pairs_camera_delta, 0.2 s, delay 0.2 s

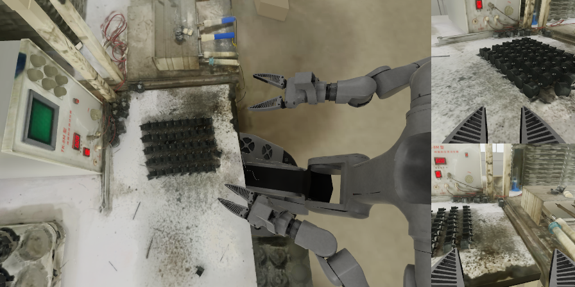R 136 -186 841, -92 -8 39, 18 -96 22, 119. L 35 177 825, -79 -30 54, 46 -86 20, 45. Camera 885, 0 -24 -97

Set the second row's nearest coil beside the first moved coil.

L: position x=+12 y=-110 z=+15 rotation rx=+0.6 ry=-3.3 rz=-0.5 grip=+2
